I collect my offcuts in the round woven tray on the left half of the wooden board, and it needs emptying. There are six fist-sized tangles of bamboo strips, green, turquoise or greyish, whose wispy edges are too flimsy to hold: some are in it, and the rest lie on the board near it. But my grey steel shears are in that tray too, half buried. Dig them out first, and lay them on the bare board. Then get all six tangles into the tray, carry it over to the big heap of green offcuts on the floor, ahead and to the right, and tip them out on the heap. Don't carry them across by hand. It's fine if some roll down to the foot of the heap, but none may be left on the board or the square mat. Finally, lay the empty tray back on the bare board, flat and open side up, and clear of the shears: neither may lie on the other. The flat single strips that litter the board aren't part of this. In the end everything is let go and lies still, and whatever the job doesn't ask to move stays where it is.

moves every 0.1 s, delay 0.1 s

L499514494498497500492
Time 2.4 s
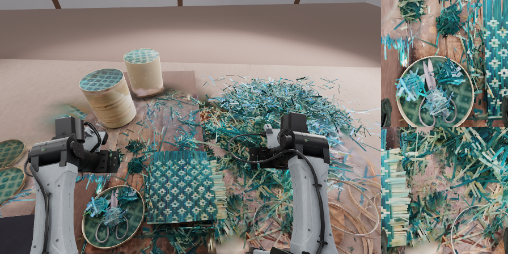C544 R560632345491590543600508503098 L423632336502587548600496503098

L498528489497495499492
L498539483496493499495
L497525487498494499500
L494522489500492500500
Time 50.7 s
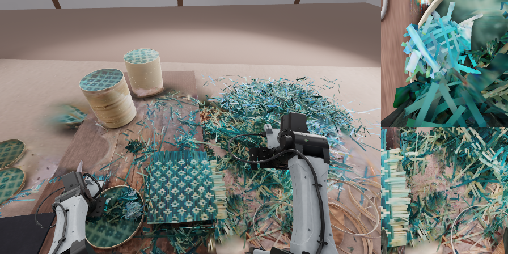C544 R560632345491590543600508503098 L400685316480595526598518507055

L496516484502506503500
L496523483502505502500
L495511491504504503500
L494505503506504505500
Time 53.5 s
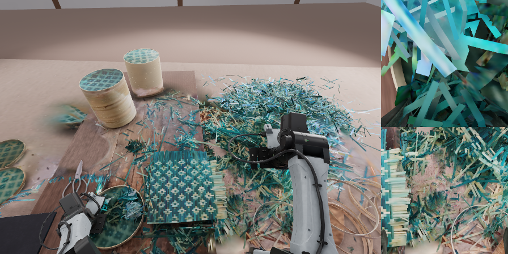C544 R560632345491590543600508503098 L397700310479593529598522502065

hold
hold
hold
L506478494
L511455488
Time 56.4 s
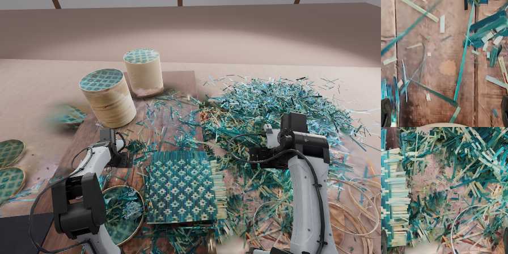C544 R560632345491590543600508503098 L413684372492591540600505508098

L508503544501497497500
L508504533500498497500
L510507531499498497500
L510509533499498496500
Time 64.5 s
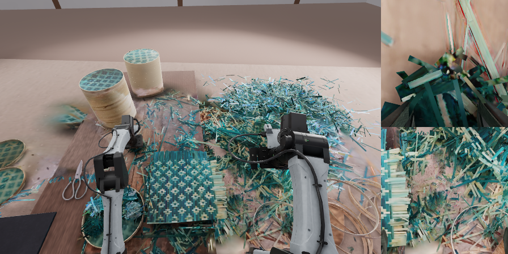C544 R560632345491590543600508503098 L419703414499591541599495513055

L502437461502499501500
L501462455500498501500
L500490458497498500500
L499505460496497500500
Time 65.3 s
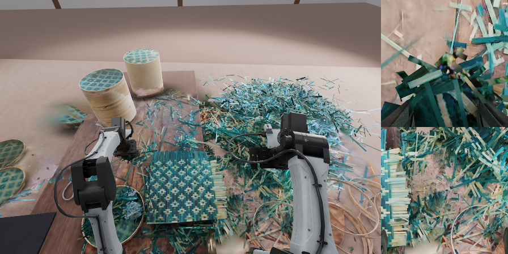C544 R560632345491590543600508503098 L419686387499593536599495516055

L495492461503496502500
L496496473502496502500
L497498472501496502500
L497499469501496503500
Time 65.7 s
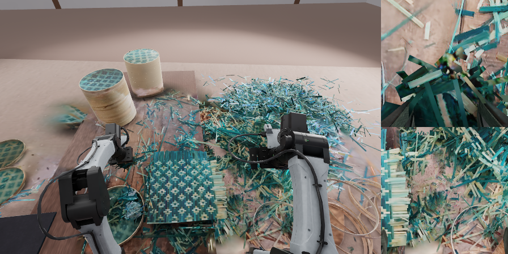C544 R560632345491590543600508503098 L418684375498593537598495519055

L497501457499496502500
L495497469500496503500
L495497471500496503500
L496500466499496503500
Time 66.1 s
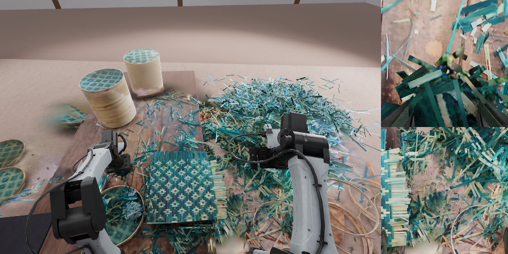C544 R560632345491590543600508503098 L418683365497593536598495521055

L497504454497496502500
L496501465498496502500
L496500466499497502500
L498503462498497502500
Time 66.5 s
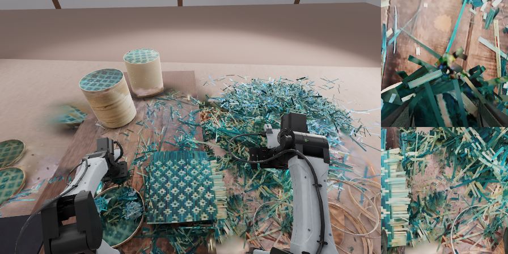C544 R560632345491590543600508503098 L417682354495593535597496524055

L498507451496497502500
L498504464497498502500
L498504464496498502500
L499506460495498502500
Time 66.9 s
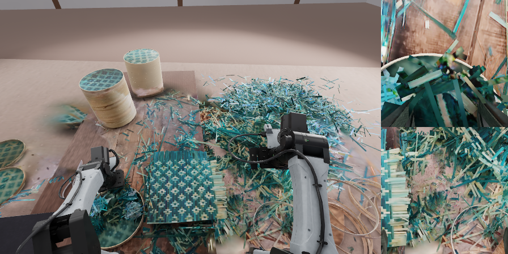C544 R560632345491590543600508503098 L417682343494594535596496528055

L500508449494498502500
L500506459495499502500
L499506460495499502500
L499508457494499502500
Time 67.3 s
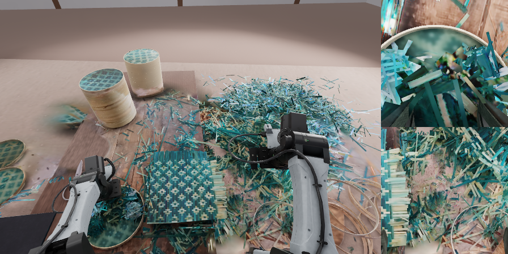C544 R560632345491590543600508503098 L416681332492594534595497530055

L500510448493498501500
L501508460494499501500
L502508460494499501500
L503511457493500500500
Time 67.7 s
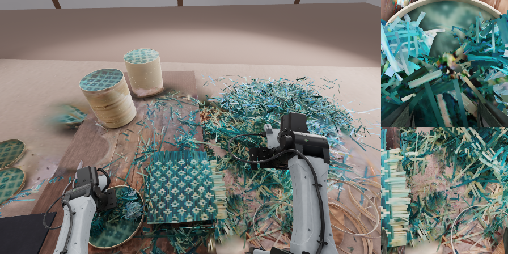C544 R560632345491590543600508503098 L415681321490594532594499534055

L503513448492499500500
L504511460493500500500
L505522467493501499500
L505532472494502498500
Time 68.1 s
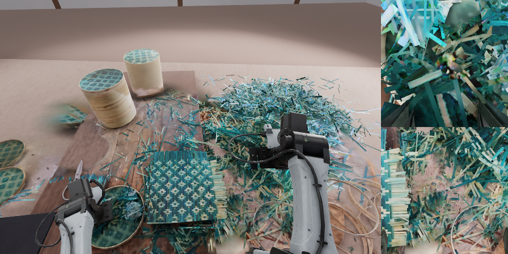C544 R560632345491590543600508503098 L414682310487595530593501537055

L504537472494501498500
L503525483497502500500
L501520495
L500520501
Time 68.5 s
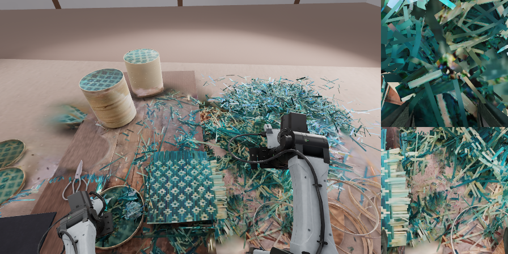C544 R560632345491590543600508503098 L415690302488596524593502538055

L501523500
L501521500
L500518500
L500516500
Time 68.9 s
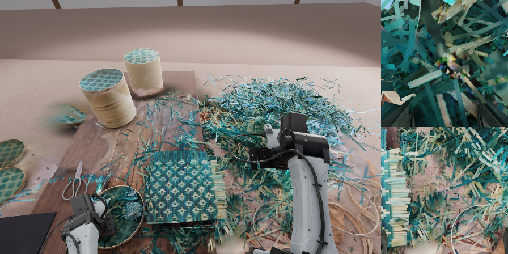C544 R560632345491590543600508503098 L415694302488596525593503537055

L501516499
L502516499
L502516499
L502514498
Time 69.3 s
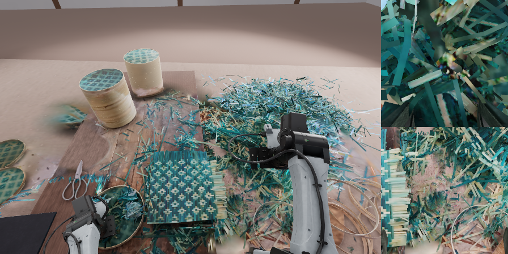C544 R560632345491590543600508503098 L414697302487596525593503537055

L502511498
L502508498
L503508498
L503508497
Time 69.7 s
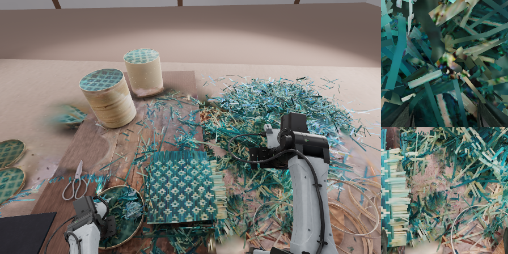C544 R560632345491590543600508503098 L414699302487596525593503536055

L503506497
L502503498
L501501500
hold
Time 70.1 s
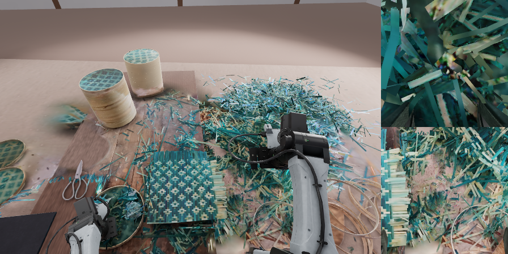C544 R560632345491590543600508503098 L415700302488596525593503536055

hold
R486504495501493501460 L501501500500500500516
R473509490501485502460 L501501500500500500516
R471509489501484502460 L501500500500500500511
R468506490503483503479 L502485497
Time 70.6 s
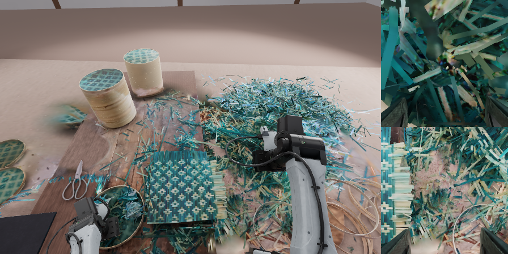C544 R556634343488590541599509510054 L415701302488596525593503536070

R468505491504483503488 L504470495
R466508491504481503500 L505458493
R462508489504479504500 L499453492501497500500
R459509489504477504500 L497457486499493499500
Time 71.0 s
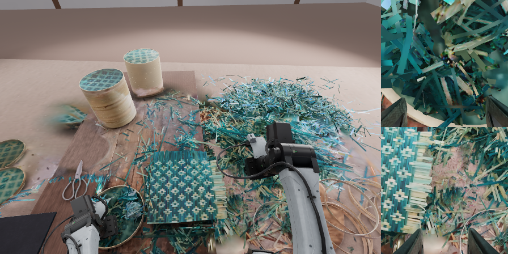C544 R546637338479589539596511526038 L415692302486595527593503536070

R466507491504481504500 L498469484498493498500
R467506492504482504500 L488476487499491498500
R467506492504482504500 L477480490500489498500
R465506491504481504500 L469479495502488500500
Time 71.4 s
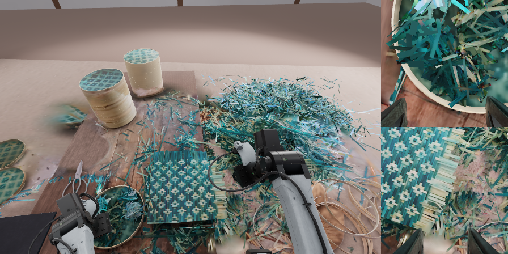C544 R536640334469588536589513544038 L411683299484595526589503545070

R464507489503480504500 L465479500503488501500
R463508489504480505500 L462478502504488502500
R466507490503481505500 L463479503505488503500
R465507489503481505500 L459477504505487505500
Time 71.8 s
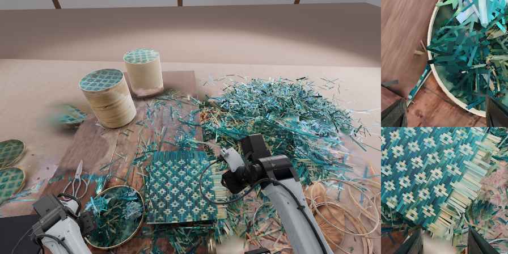C544 R526644330461587529578515561038 L401678297482595524581501559070

R463506489504480505500 L458478504505486505500
R465507489504481505500 L460477504506486505500
R465507489504481505500 L457477503506484505500
R464506489504480505500 L457477502506483504500
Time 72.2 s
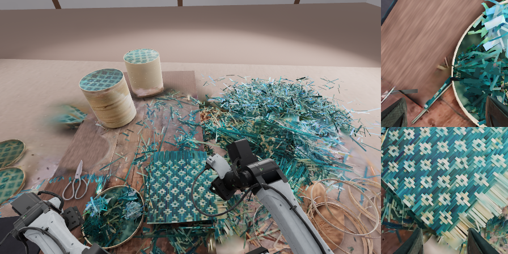C544 R516647326453586522564516575038 L390674299477594524572500569070

R465506489503481505500 L459478502505484504500
R464507489503481505500 L457477502506483504500
R463510489502480505500 L457477501505482504500
R465510489501481505500 L459479500505483504500
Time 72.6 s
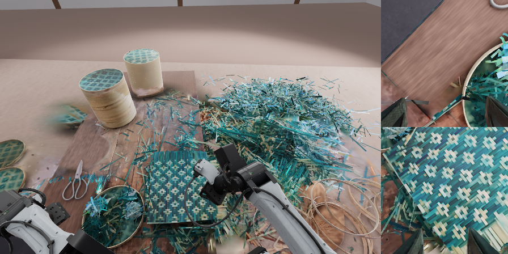C544 R506649322448584515549515586038 L379669300472593524561498579070

R463510489502481505500 L457478500505482505500
R462510488502480505500 L456478498504481505500
R464509488502481505500 L458479498504482504500
R462511487501479506500 L471484497503486504500
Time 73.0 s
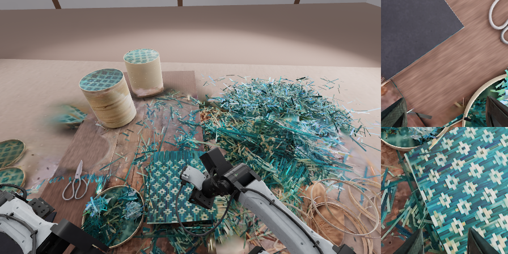C544 R496653318444582505531515594038 L367665302467591523548495588070

R460512486502478506500 L484490496501491503500
R465510487501481505500 L493493495500494503500
R464510486501480505500 L493492496499496503500
R462509485502478506500 L493493496499496503500
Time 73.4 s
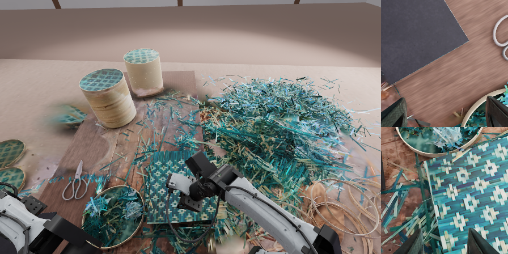C544 R487657315442581496514515598038 L363663303465591523542493591070

R466507487502481506500 L493493496499497503500
R462505486502479507500 L494493497499497502500
R459502486502478508500 L496495498
R463500488502480507500 L498498498
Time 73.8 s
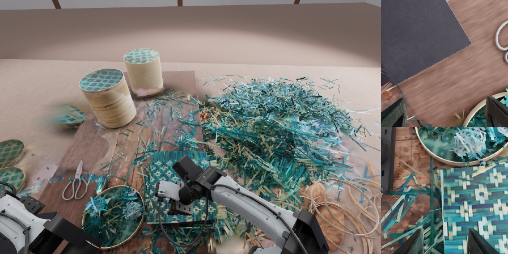C544 R479662311443581485496515599038 L362662302463590522540494592070

R462501487502479508500 L500502498
R461502485502478508500 L501502499
R465501486501480507500 L501502500
R463505484501479507500
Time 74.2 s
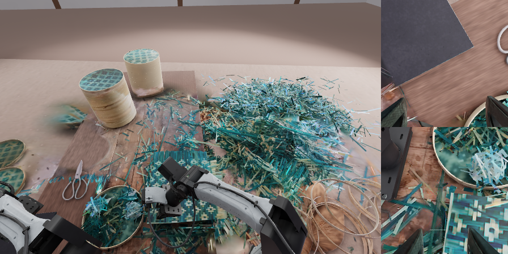C544 R468665308444579474474513596038 L361661302461590521539495592070

R463507483501477507500
R468505486501480507500
R467510485500481506500
R467513484500482506500
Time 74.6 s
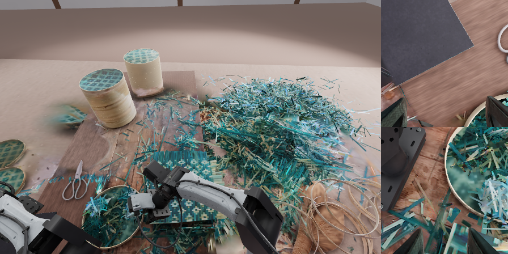C544 R458670305448578465456510589038 L361662302462590521538495592070

R468512484499484505500
R468518484499488504500
R469521485499493504500
R467523485499496504500
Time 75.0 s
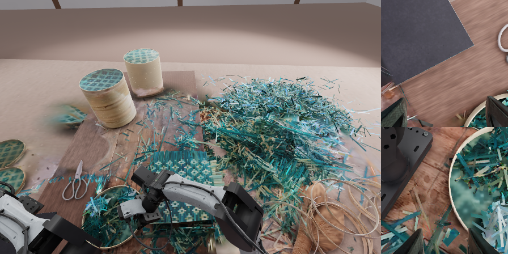C544 R450676302452577459445509583038 L361662302462590521538495592070

R471519488498498503500
R474518491498499503500
R477515495498501503500
R479514496
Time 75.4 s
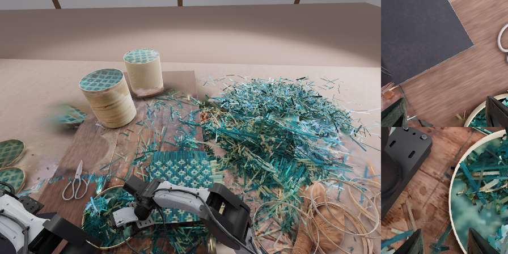C544 R443684298452577457442508581038 L361662302462590521538495592070

R481513495
R484512495
R486510496
R487508497
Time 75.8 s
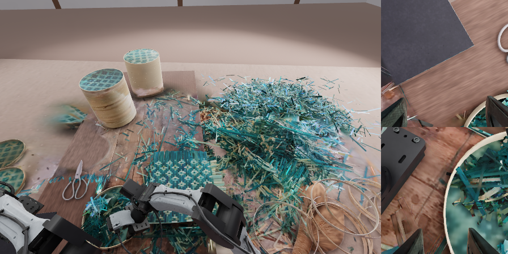C544 R439688297451576457442508581038 L361662302462590521538495592070

R488508498
R488508497
R489509497
R491508497
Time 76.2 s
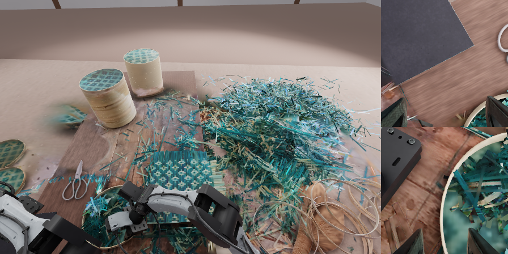C544 R436690297450575457442508581038 L361662302462590521538495592070

R493505498
R494503499
R495502499
R495503499
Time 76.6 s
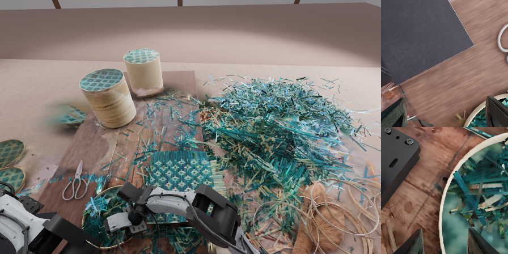C544 R436691297450575457442508581038 L361662302462590521538495592070

R495503499
R496503499
R498502499
hold
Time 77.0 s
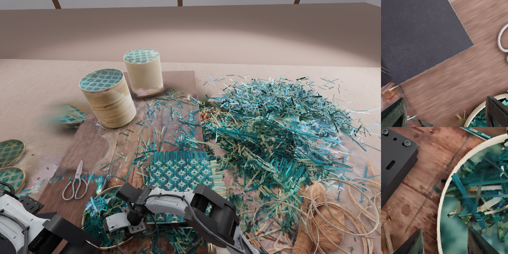C544 R434691297450575457442508581038 L361662302462590521538495592070

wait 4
R499502498
R497504497
R497505496
R496506496
